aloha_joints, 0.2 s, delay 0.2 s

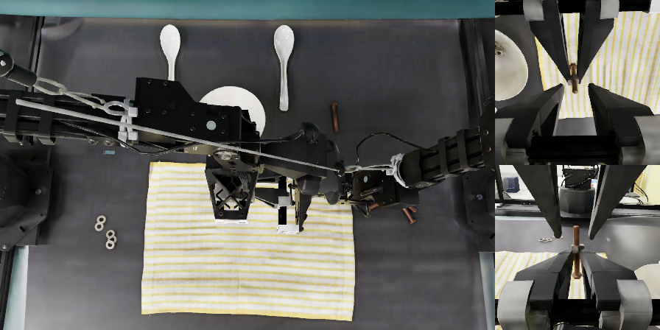R joints 0 27 43 -1 -72 -2, 1 26 106, -1 100 2, 100 0 5, 4. L joints 0 17 -5 0 78 0, -1 34 138, -1 -1 -100, -100 0 1, 24. Camera -162 6 797, 27 1 -96, 2 -100 -1
[0.000, 0.295, -0.089, -0.008, 1.362, 0.005, 0.39, -0.008, 0.479, 0.746, -0.011, -1.250, -0.041, 0.07]

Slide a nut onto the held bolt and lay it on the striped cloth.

[-0.002, 0.275, -0.151, -0.007, 1.424, 0.003, 0.41, -0.008, 0.479, 0.746, -0.011, -1.250, -0.041, 0.00]
